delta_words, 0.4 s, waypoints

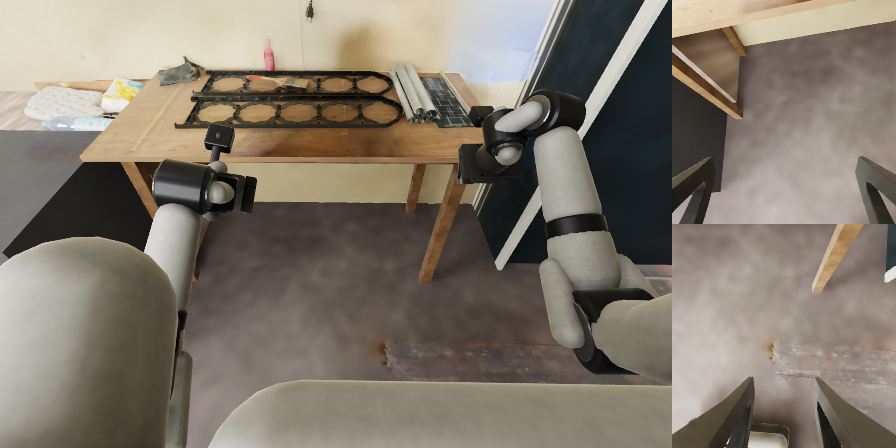R 276 430 542, -5 87 50, 100 2 6, 38. L -222 432 504, -11 66 74, 98 20 -3, 89. Base. Camera 552, 0 72 69, 100 0 0

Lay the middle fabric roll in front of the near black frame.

R left 5 up 21 away 2 tipnear 1 L up 13 near 1 tipaway 0 B500500500
